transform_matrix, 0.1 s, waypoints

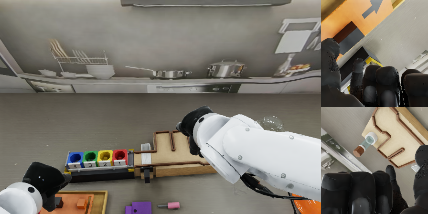R 472 -101 188, 0 0 -100, -100 -10 0, 44, tips -27 -126 178, -29 -186 179, -13 -137 112, 2 -131 102, 13 -132 90. L 365 267 88, 1 0 -100, 100 1 1, 39, tips -6 125 185, -6 180 183, 2 139 117, 13 138 107, 27 128 86. Camera 73 -8 682, 73 0 -68, 1 -100 1
right matrix: 0.097 -0.995 -0.004 0.472 -0.995 -0.097 -0.002 -0.101 0.001 0.004 -1.000 0.188; gripper: 0.044; thumb: -0.027 -0.126 0.178; index: -0.029 -0.186 0.179; middle: -0.013 -0.137 0.112; ring: 0.002 -0.131 0.102; little: 0.013 -0.132 0.090
left matrix: -0.009 1.000 0.006 0.365 1.000 0.009 0.002 0.267 0.002 0.006 -1.000 0.088; gripper: 0.039; thumb: -0.006 0.125 0.185; index: -0.006 0.180 0.183; middle: 0.002 0.139 0.117; ring: 0.013 0.138 0.107; little: 0.027 0.128 0.086

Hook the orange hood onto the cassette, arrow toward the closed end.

right matrix: 0.097 -0.995 -0.004 0.472 -0.995 -0.097 -0.002 -0.102 0.001 0.004 -1.000 0.188; gripper: 0.047; thumb: -0.026 -0.127 0.178
left matrix: -0.012 1.000 0.006 0.361 1.000 0.012 0.004 0.271 0.003 0.006 -1.000 0.086; gripper: 0.038
